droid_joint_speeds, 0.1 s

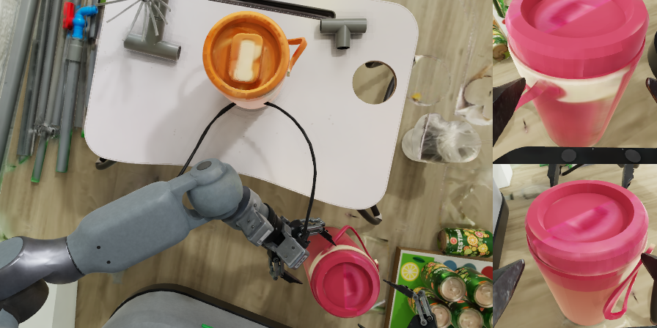R joints -101 33 32 97 23 21 -62, 216 -220 241, 13 86 -50, 99 -15 -1, 101. L joints 45 -59 22 -90 -5 1 64, 245 -104 217, -31 -82 -49, -94 35 0, 101. Camera 438 77 1114, -6 3 -100, 34 -94 -5

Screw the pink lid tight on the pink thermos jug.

[0.03, 0.00, -0.03, -0.01, 0.01, -0.01, 0.00, 0.00, 0.00, 0.00, 0.00, 0.01, 0.00, 0.00, 0.00, 0.00]
